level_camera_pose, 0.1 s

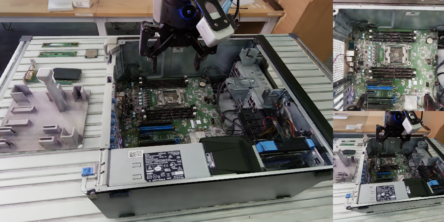R 40 294 354, 0 100 -1, 99 0 13, 87. Camera 493, 5 78 63, 100 -7 0
R510573339500600499599500513087

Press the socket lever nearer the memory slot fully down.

R511569339500600500599500513087
